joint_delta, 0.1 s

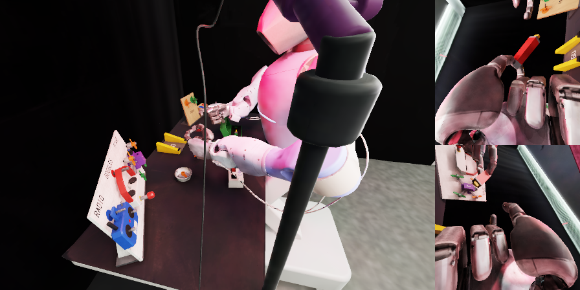R joints 49 -50 9 115 -24 -45 17, 416 -4 222, 34 93 12, -82 23 52, 29, tips -52 -69 199, -48 -106 199, -28 -75 101, -8 -76 93, 11 -84 84. L joints 32 -66 30 112 -15 -22 17, 434 135 214, 35 -92 18, 76 17 -63, 14, tips -44 84 192, -44 106 191, -28 79 96, -7 80 91, 13 87 82. Camera 236 816 597, 12 -82 -55, -99 -15 0

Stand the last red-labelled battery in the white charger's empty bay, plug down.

R507471483509449511496502t500500500i500500500m500500500 L506470488510444491495493t500500500i500500500
